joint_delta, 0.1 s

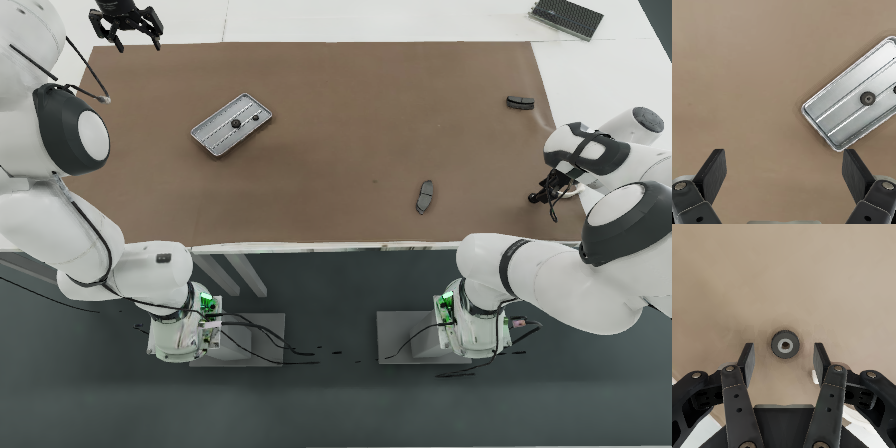R joints -12 -30 -34 -164 -11 138 -87, 273 -608 45, 8 11 -99, 81 -59 0, 56. L joints 2 1 -1 -98 1 98 -1, 563 463 292, -1 3 -100, 9 -100 -3, 87. Camera -238 -21 957, 42 -1 -91, -2 -100 0

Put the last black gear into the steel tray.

R508522490499503521496499 L500500500500500500500501
